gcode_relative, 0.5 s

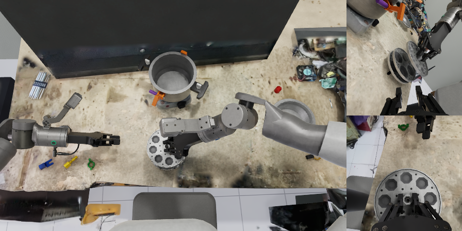R 314 20 117, -10 70 -71, 99 16 1, 17. L 336 177 108, 0 -97 -26, -50 -22 84, 26. Camera 146 0 849, 34 0 -94, 0 -100 0

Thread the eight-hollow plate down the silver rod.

T1 G91 G1 X0.0 Y0.0 Z-6.7 A0.0 B0.0 C0.0 S0.0
T2 G91 G1 X0.0 Y0.0 Z0.0 A0.0 B0.0 C0.0 S25.8
